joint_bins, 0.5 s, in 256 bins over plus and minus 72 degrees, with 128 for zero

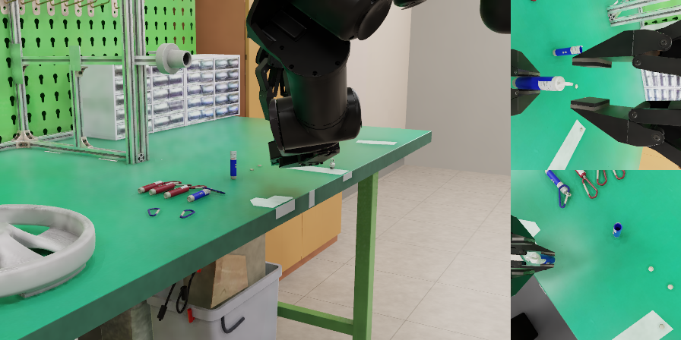R joints -69 -13 92 -96 -162 -30 -81, 410 67 147, 4 6 -100, -60 -80 -7, 26. L joints -34 53 -93 -104 51 -13 24, 406 70 63, 72 -59 -37, -63 -77 0, 13. Camera -173 1087 297, 51 -83 -22, -85 -53 0

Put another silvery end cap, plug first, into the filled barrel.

124 111 142 102 147 134 150 62 126 129 128 130 128 128 119 0
